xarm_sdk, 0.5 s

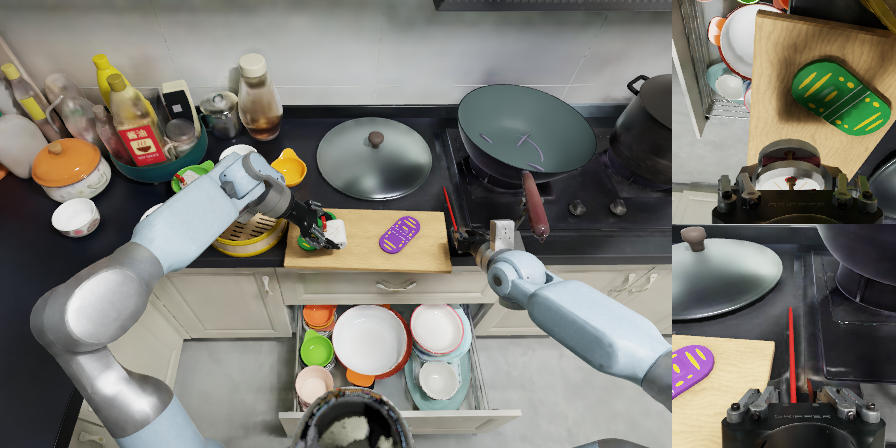R 584 -306 33, 77 5 -64, 6 -100 0, 29. L 540 16 79, 6 -64 -77, 100 10 -1, 66. Camera 2 18 891, 58 0 -82, 0 -100 0
right.set_servo_cartesian([584.2, -305.9, 33.2, -179.7, -50.1, 3.3])
right.set_gripper_position(236)
left.set_servo_cartesian([539.9, 16.1, 79.5, -179.3, 39.9, 96.1])
left.set_gripper_position(540)

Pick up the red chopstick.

right.set_servo_cartesian([617.1, -303.8, 8.2, -179.8, -50.2, 3.8])
right.set_gripper_position(230)
left.set_servo_cartesian([595.7, 45.8, 95.2, -180.1, 40.1, 104.3])
left.set_gripper_position(202)
